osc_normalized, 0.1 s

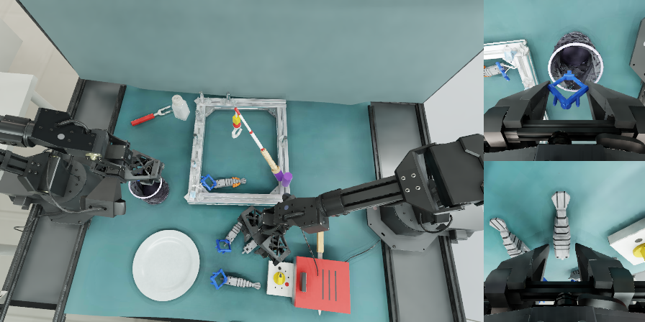R -118 -52 17, -23 24 -94, -73 -68 0, 36. L 13 243 154, 1 -4 -100, 5 100 -4, 46. Camera -175 -21 802, 36 2 -93, 7 -100 1

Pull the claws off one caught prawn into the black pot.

[0.000, 0.000, 0.000, 0.000, 0.000, 0.000, 0.00, 0.002, 0.006, -0.019, 0.008, -0.002, 0.008, 0.00]
